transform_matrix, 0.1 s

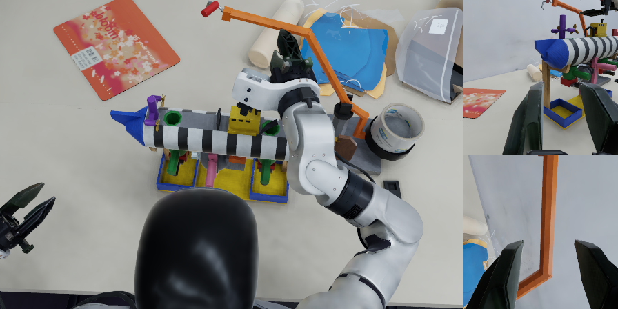R 422 -88 320, 98 21 -4, 8 -18 98, 39. L 224 275 190, 69 -69 21, -70 -71 0, 28. Camera -101 -28 893, 50 1 -87, 3 -100 0
right matrix: -0.196 0.079 0.977 0.422 0.962 -0.177 0.208 -0.088 0.190 0.981 -0.041 0.320; gripper: 0.039
left matrix: -0.150 -0.705 0.694 0.224 0.142 -0.710 -0.690 0.275 0.978 -0.005 0.207 0.190; gripper: 0.028

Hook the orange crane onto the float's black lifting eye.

right matrix: -0.189 0.068 0.980 0.423 0.963 -0.183 0.198 -0.091 0.193 0.981 -0.031 0.323; gripper: 0.040
left matrix: -0.151 -0.704 0.694 0.224 0.144 -0.710 -0.689 0.275 0.978 -0.004 0.209 0.190
